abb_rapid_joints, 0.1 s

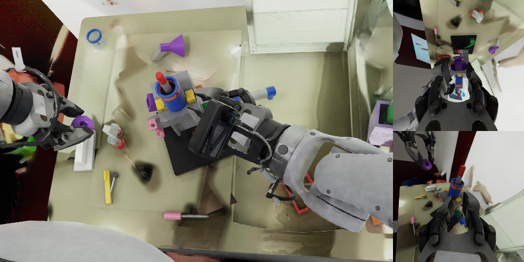R joints 5 -26 -43 -124 -42 15 -26, 347 -43 269, 47 88 -8, 85 -43 30, 22. L joints -73 -79 81 -130 154 17 5, 308 154 262, 9 -27 -96, 92 38 -2, 34. Camera 105 -205 847, 31 25 -92, 11 -97 -23
T_ROB_R: MoveAbsJ [5.5,-25.9,-42.9,-123.9,-42.0,15.5,-26.1], vmax, fine, tool0;
T_ROB_R: g_MoveTo 21.5;
T_ROB_L: MoveAbsJ [-72.8,-79.1,80.5,-130.4,153.8,17.5,5.0], vmax, fine, tool0;
T_ROB_L: g_MoveTo 33.6;

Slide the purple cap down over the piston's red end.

T_ROB_L: MoveAbsJ [-76.1,-76.9,79.9,-131.3,152.6,18.8,3.9], vmax, fine, tool0;
T_ROB_L: g_MoveTo 0.0;
